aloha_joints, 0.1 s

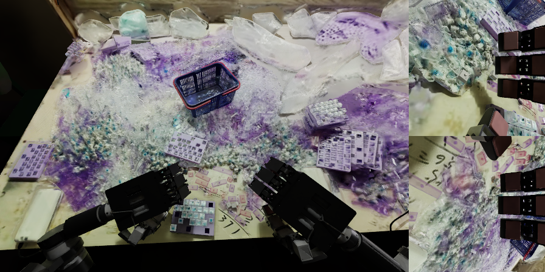R joints 98 -61 -131 -80 -5 -36 7, 327 -180 105, 1 85 -53, 99 5 11, 36, tips -23 92 161, -34 129 158, -38 149 132, -36 167 106. L joints 71 88 119 29 -139 -73 -13, 350 86 41, -32 -77 -56, -89 45 -10, 33, tips -21 -99 156, -32 -131 149, -40 -150 124, -38 -169 98. Camera 215 1 619, 53 -3 -85, -3 -100 2
[1.239, 1.538, 2.075, 0.506, -2.424, -1.276, -0.223, 0.27, -0.021, -0.099, 0.156, -0.032, -0.131, 0.149, -0.040, -0.150, 0.124, -0.038, -0.169, 0.098, 1.717, -1.073, -2.280, -1.392, -0.090, -0.636, 0.127, 0.30, -0.023, 0.092, 0.161, -0.034, 0.129, 0.158, -0.038, 0.149, 0.132, -0.036, 0.167, 0.106]

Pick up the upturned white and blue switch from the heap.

[1.247, 1.527, 2.069, 0.565, -2.411, -1.245, -0.261, 0.26, -0.020, -0.099, 0.156, -0.033, -0.131, 0.149, -0.040, -0.150, 0.124, -0.038, -0.169, 0.098, 1.717, -1.073, -2.280, -1.392, -0.090, -0.636, 0.127, 0.30, -0.022, 0.092, 0.161, -0.034, 0.129, 0.158, -0.038, 0.148, 0.132, -0.036, 0.167, 0.106]
